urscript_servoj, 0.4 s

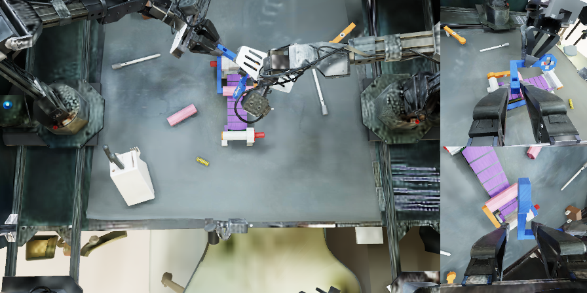R joints -2 0 16 -13 50 -61, 55 -36 163, 18 39 -90, 36 83 43, 34. L joints 36 1 30 -81 51 98, 116 31 183, -37 -83 -43, -93 30 22, 13. Camera -291 28 1039, 18 1 -98, -1 -100 -1
servoj([-0.0385, -0.0038, 0.2851, -0.2286, 0.8722, -1.0700]) # right
rq_move(119) # right
servoj([0.6312, 0.0247, 0.5244, -1.4078, 0.8935, 1.7046]) # left
rq_move(202) # left

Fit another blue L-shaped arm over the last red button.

servoj([-0.0422, 0.0093, 0.2853, -0.2349, 0.8565, -1.0623]) # right
rq_move(117) # right
rq_move(255) # left
